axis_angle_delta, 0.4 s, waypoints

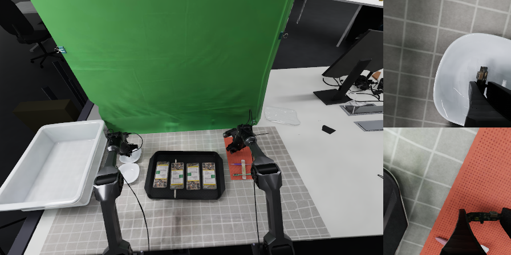R 512 -258 42, 12 4 -99, 40 -92 2, 46. L 529 382 44, 20 3 -98, 19 -98 1, 16. Camera -85 2 943, 66 -1 -75, -5 -100 -3

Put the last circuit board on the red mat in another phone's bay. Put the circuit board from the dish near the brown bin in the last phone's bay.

right position: -0.2 0.1 2.5; rotation: -0.03 -0.97 -0.23 2.2; gripper: 4.3
left position: 0.1 -0.2 2.1; rotation: 0.16 -0.95 -0.26 1.9; gripper: 1.2
